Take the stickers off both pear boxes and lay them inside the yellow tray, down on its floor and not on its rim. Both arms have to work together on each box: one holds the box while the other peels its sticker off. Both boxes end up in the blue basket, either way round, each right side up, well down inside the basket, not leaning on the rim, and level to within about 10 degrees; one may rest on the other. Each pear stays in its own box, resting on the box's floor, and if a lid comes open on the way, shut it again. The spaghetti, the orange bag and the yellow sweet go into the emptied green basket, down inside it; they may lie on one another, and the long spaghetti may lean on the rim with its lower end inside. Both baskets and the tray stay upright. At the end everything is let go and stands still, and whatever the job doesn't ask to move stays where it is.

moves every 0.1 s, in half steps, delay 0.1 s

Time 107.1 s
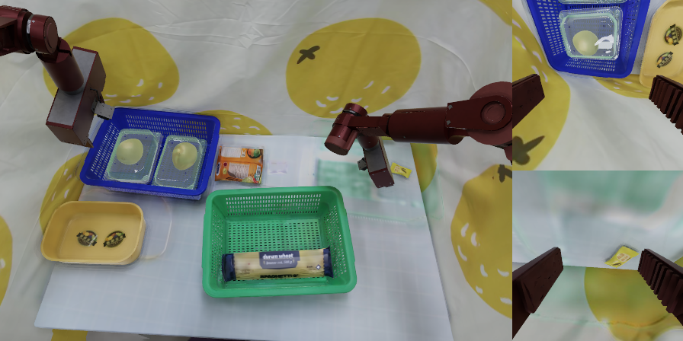C559 R594710372550586502495500600068e587581313 L411652368478595523488521403092e425535271

hold
hold
hold
hold
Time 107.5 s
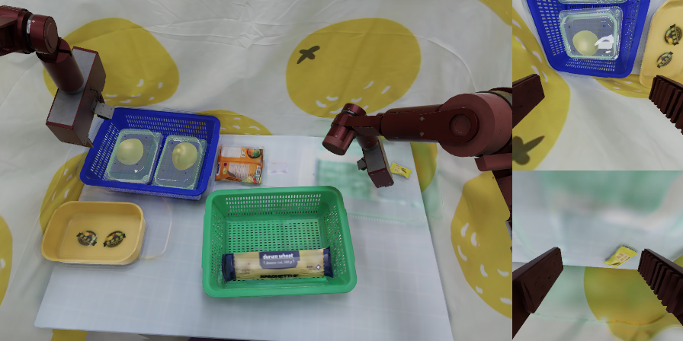C559 R593710372551586503495500600068e581579312 L411652368478595523488521403092e425535271

R510504503500508502516
R520508509500514502516
R539512516500526500500
R549518520500534502500e549554526
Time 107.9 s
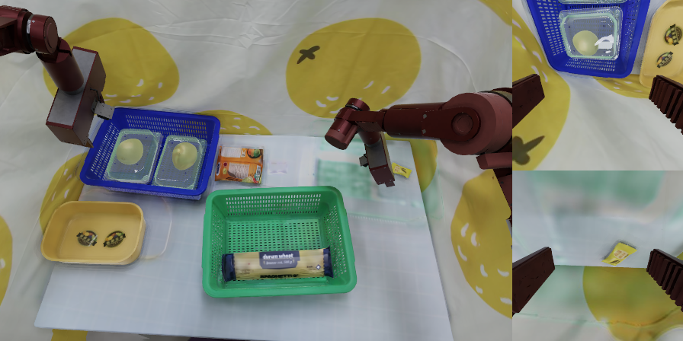C559 R596710375550587499503499600084e583582313 L411652368478595523488521403092e425535271

R551522517500534502500e553558523
R553524517500534502500
R536522508500522502500
R520526501500510500500
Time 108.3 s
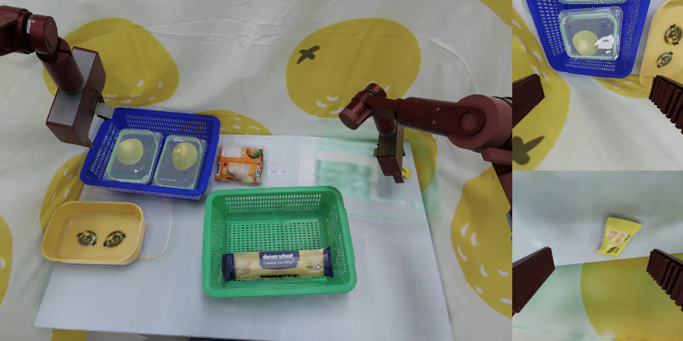C559 R607714379548587488526499596084e591592318 L411652368478595523488521403092e425535271

R512526499
R508524498
R508524496
R508522498
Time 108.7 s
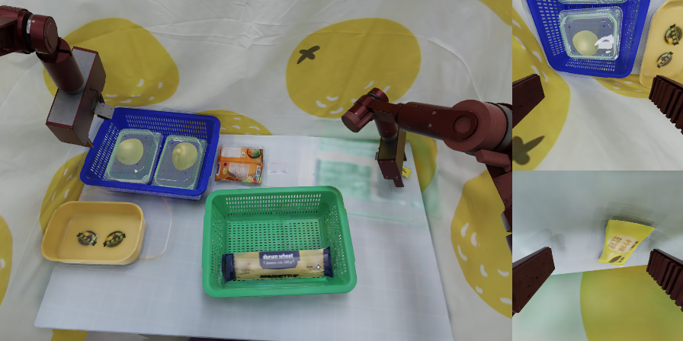C559 R609719378547587486529499596084e593597319 L411652368478595523488521403092e425535271

R506518498e514516503
R504512498e514512501
R502506498
hold
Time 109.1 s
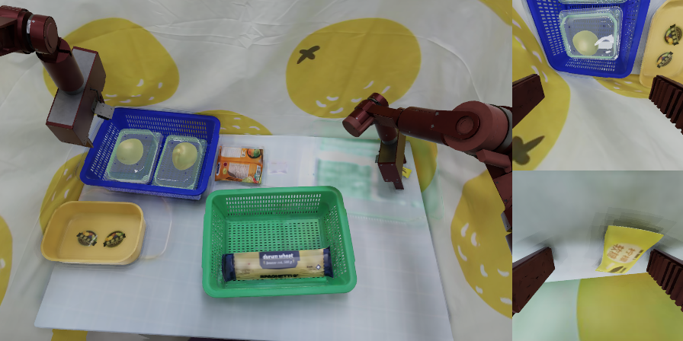C559 R610722378547587487529499596084e594599320 L411652368478595523488521403092e425535271

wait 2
R500500500500500500495
R500500500500500500495
R502500500500500500493
R500500500500500500493
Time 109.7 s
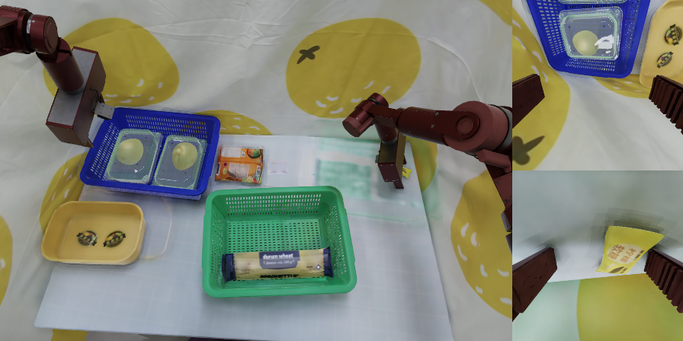C559 R610722378547587487529499596078e594599320 L411652368478595523488521403092e425535271

R500500500500500500493
R500500500500500500493
R500500500500500500493
R500500500500500500493
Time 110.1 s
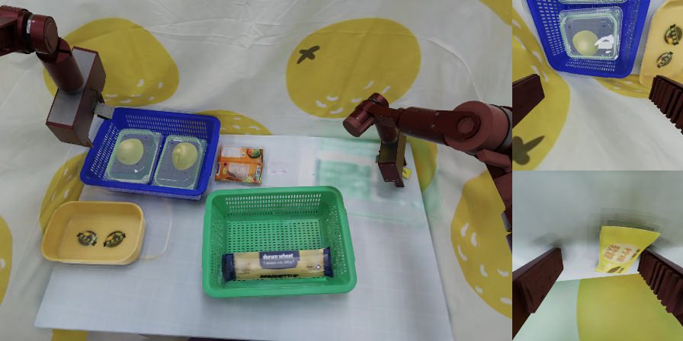C559 R610722378547587487529499596065e594599320 L411652368478595523488521403092e425535271

R500500500500500502493
R500500500500500500493
R500500500500500500493
R500500500500500500493
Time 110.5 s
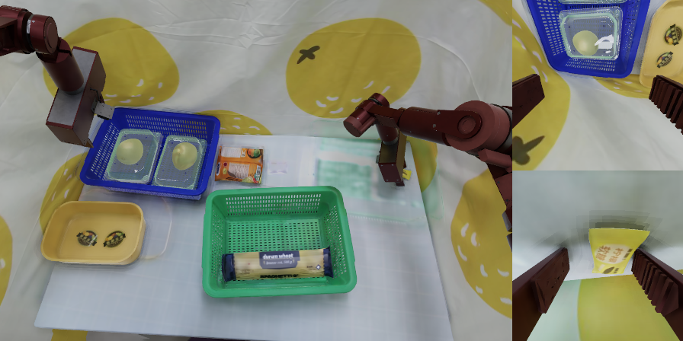C559 R610722378547587486530499596053e595599320 L411652368478595523488521403092e425535271

R500500500500500500493
R500500500500500500493
R500500500500500500493
R500500500498500500493
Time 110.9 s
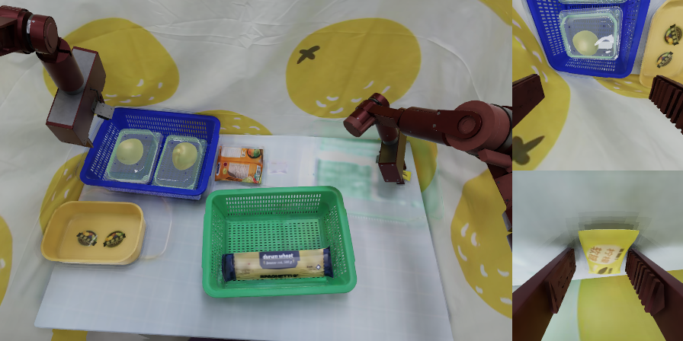C559 R610722378547587486530499596043e595599320 L411652368478595523488521403092e425535271

R500500500500500500493
R500500500500500500493
R500500500500500500493
R500500500500500500493
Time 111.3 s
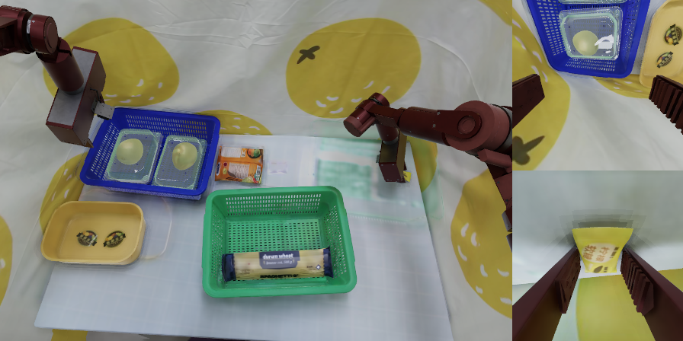C559 R611722378547587486529499596036e595599320 L411652368478595523488521403092e425535271

R500500500500500500495
R500500500500500500495
R500500500500500500507
hold
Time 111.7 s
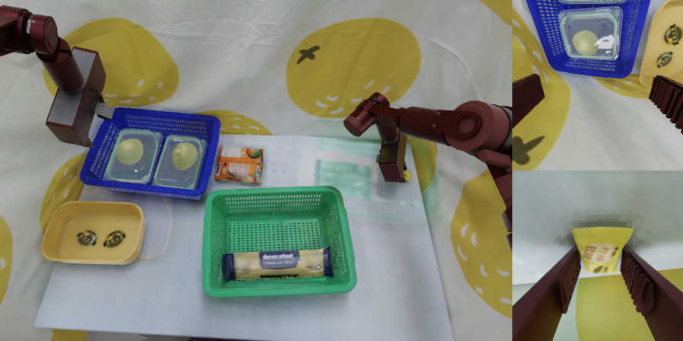C559 R611722378547587486529499596035e595599320 L411652368478595523488521403092e425535271

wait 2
R496494498
R494488498
R486472497
R478458495
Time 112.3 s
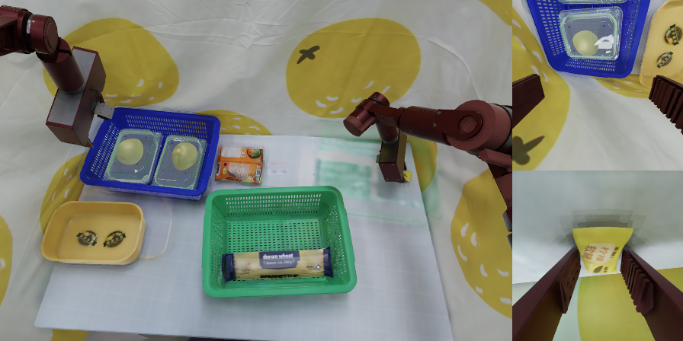C559 R610721378547587486529499596036e594598319 L411652368478595523488521403092e425535271

R467442490
R459430484
R453422480
R449416477
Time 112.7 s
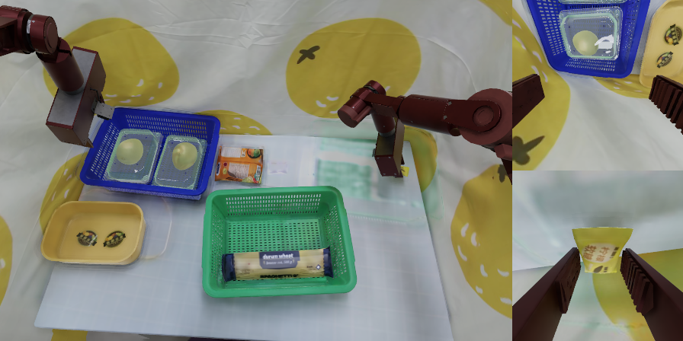C559 R603708375547587486530499596036e592588316 L411652368478595523488521403092e425535271

R449418477500498500500
R445418475498494502500
R434440463492472506500
R422462452486450509500
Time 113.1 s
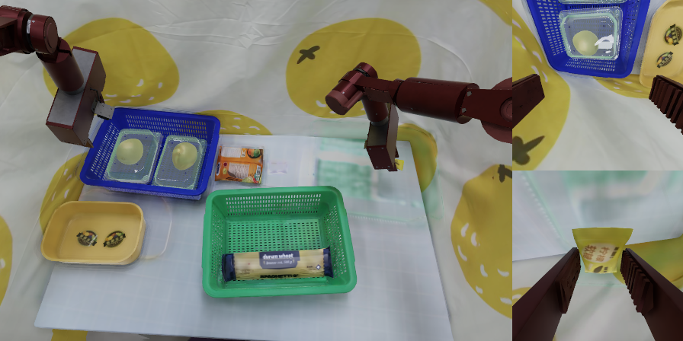C559 R591692369546588487524502597036e589575310 L411652368478595523488521403092e425535271

R409484440479430513500e509458472
R403496435475416515500e519468477
R401500433473414517500
R404502431473416517500
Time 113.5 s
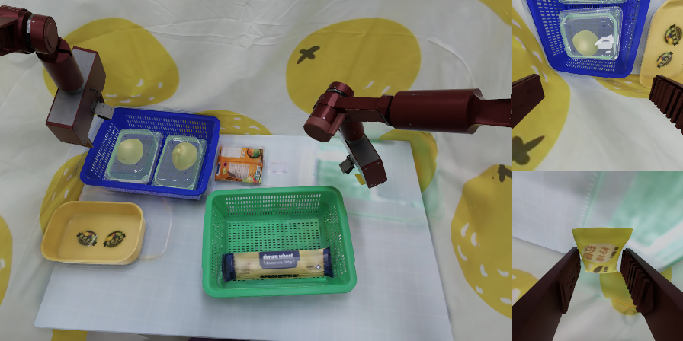C559 R571689355542591496469519593036e589567305 L411652368478595523488521403092e425535271

R400500431475414517500
R400502431475414517500
R401504433475416517500
R407506435475418515500
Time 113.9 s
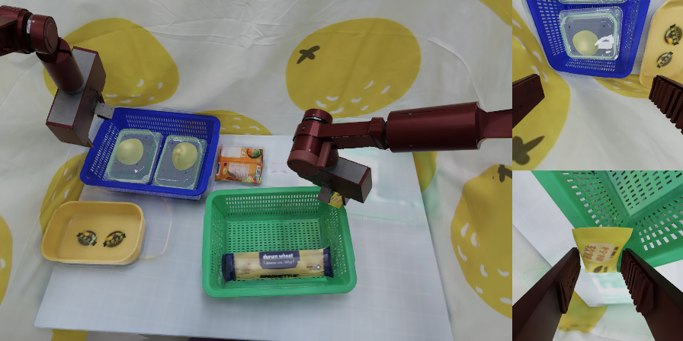C559 R549689341530595501417526549036e590564303 L411652368478595523488521403092e425535271

R427534448481436513500e501536526
R448560463486458509500e496550534
R475590481492478504500
R496608496
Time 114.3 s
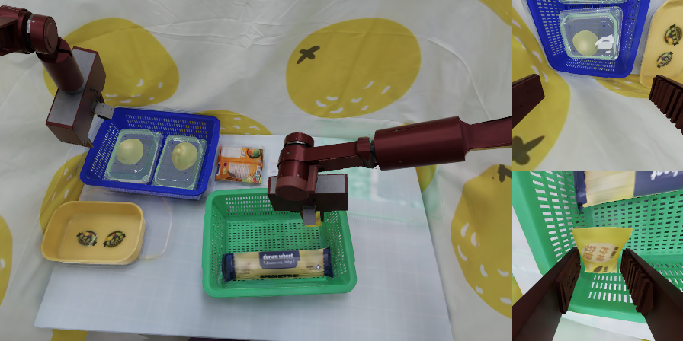C559 R536698332521598499403521508036e590571307 L411652368478595523488521403092e425535271

R502594496
R500576496
R500546498
R500520500e509530514
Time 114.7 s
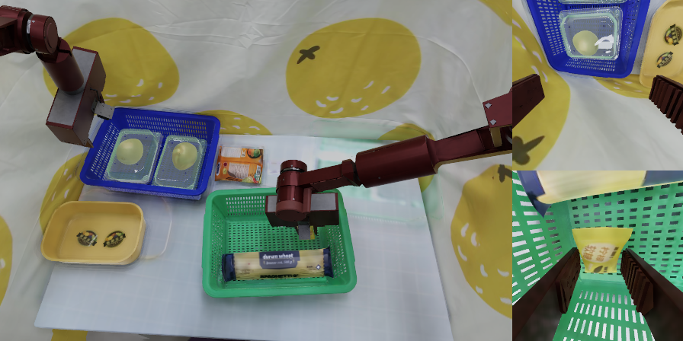C559 R536716331521598499402521505036e586582313 L411652368478595523488521403092e425535271

R500510500500500500518e512522509
R500504500500500500518
R500500500500500500506
hold
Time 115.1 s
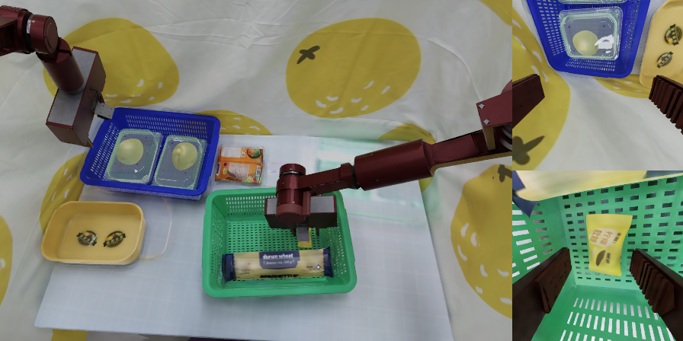C559 R535718331521598499402521505053e587585314 L411652368478595523488521403092e425535271

hold
hold
R500474500
R500448498
R500402500500500500539
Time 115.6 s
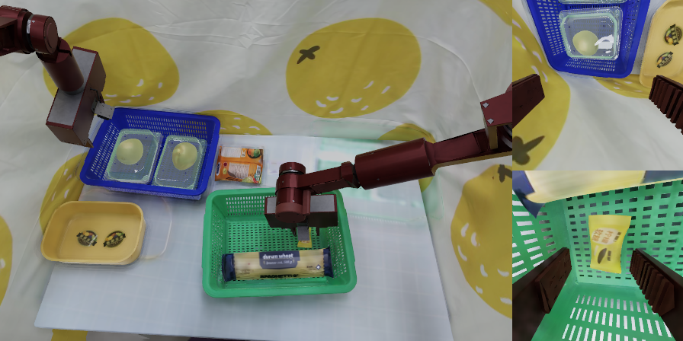C559 R535713331521598499402521506053e589581312 L411652368478595523488521403092e425535271

R500366500500500500539
R498388504502502500516
R500424502
R498466502
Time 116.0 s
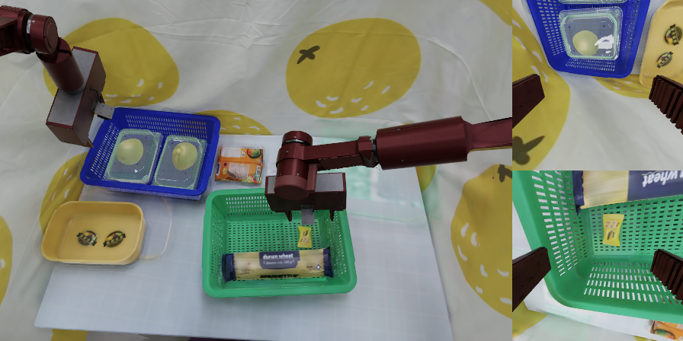C559 R535692331521598499402521506091e593571307 L411652368478595523488521403092e425535271

R500492498
hold
hold
R494502504496500502500e498504502
R483508513490500508500e494508504
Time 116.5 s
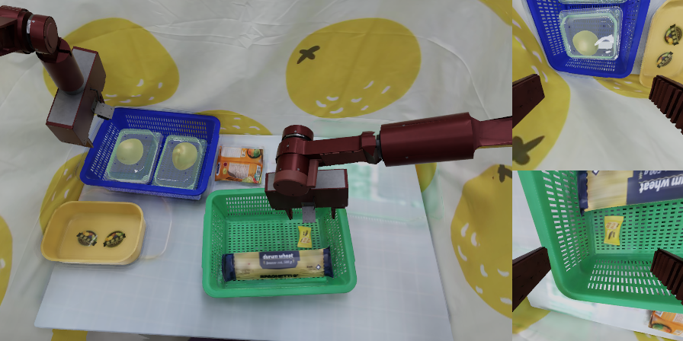C559 R535689331521598499402521506091e593569306 L411652368478595523488521403092e425535271

R467514524487502515500e486512509
R452516542483504523500e481516511
R439514561484504531500e477520513
R426508582490506537500e473524513
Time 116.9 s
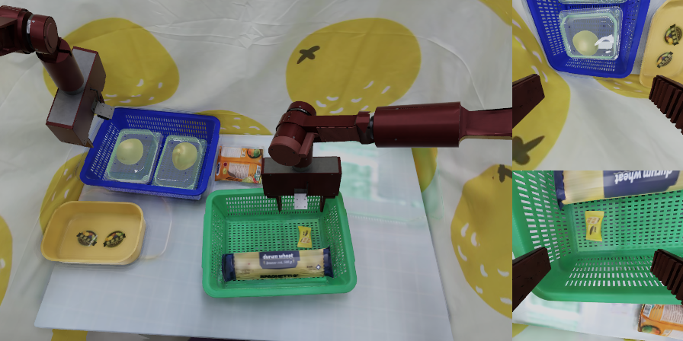C559 R527692338507599488400507505091e590572308 L411652368478595523488521403092e425535271

R419498606496506542500e469526516
R422484620504504544500e471526513
R424472632512504541500e471526513
R434464625516502537500e473524511
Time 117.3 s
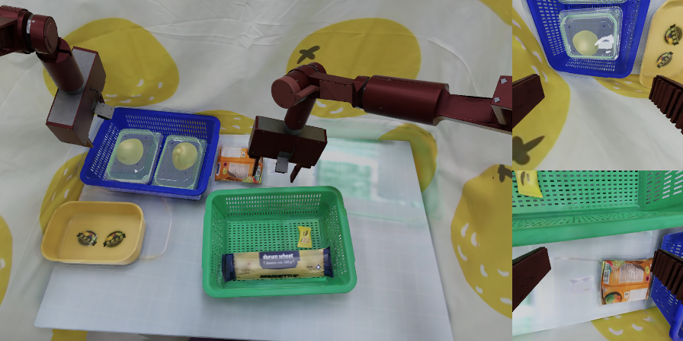C559 R510690362475596488403476507091e585577310 L411652368478595523488521403092e425535271

R448460617520502533500e476520509
R465464592517502523500e484514505
R479476553511500513500e488510505
R491492518504500506500e496504500
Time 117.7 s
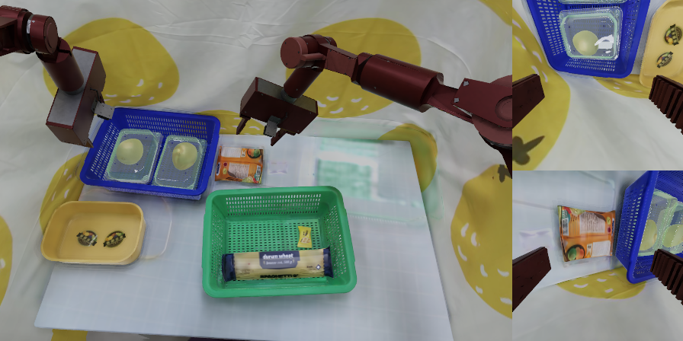C559 R500682384456590501410456503091e580580312 L411652368478595523488521403092e425535271

hold
hold
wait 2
R500526500
R500550500
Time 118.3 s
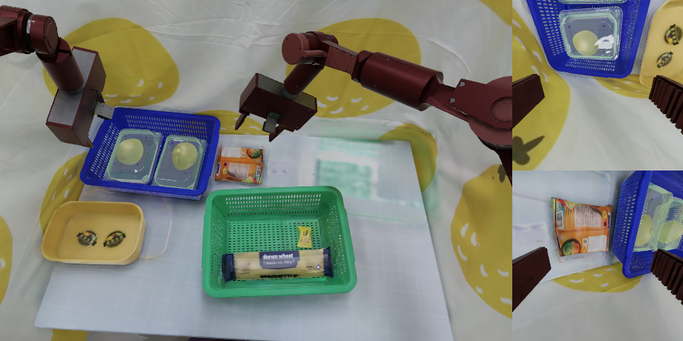C559 R500682386454589502411454503091e580582313 L411652368478595523488521403092e425535271

R500560498
R500558498
R500536498
R500512498e508512506
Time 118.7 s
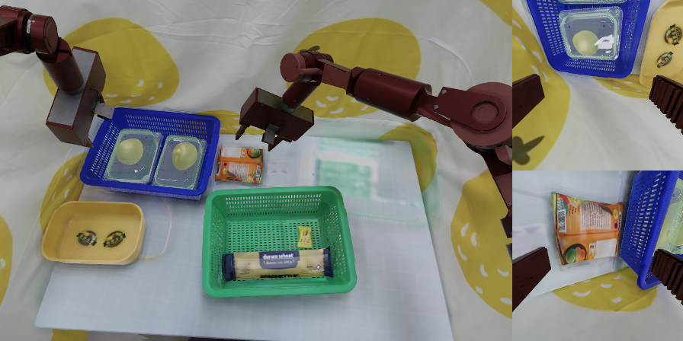C559 R500693386454589501411454504091e580587315 L411652368478595523488521403092e425535271

Re508506504
hold
hold
hold
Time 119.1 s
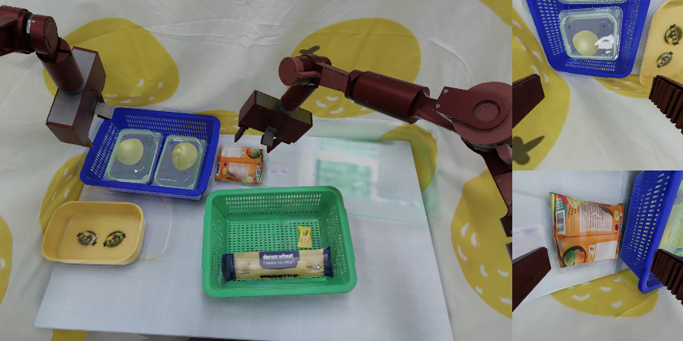C559 R499694386454589502411454503091e580589315 L411652368478595523488521403092e425535271

R500526500500502500500
R500552502500504500500
R498580500498506498500
R496592500500506500500
R494576498e503552514
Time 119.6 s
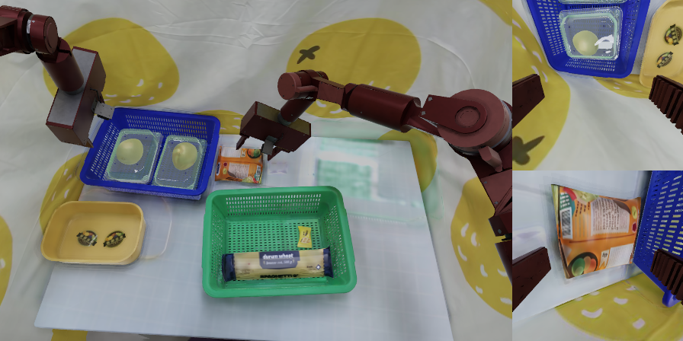C559 R499706386454589503411454506091e580594317 L411652368478595523488521403092e425535271

R494554498498502500500e502546510
R490532499498502502500
R484516501500502504500
R476506503503502512495
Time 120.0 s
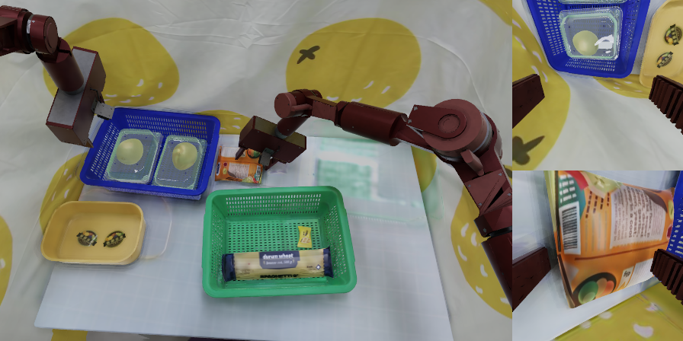C559 R497717386453588504412453508091e580604320 L411652368478595523488521403092e425535271

R472498503503502518495e530524506
R474496503501504520492
R480496505501504520493
R484496503501504518500
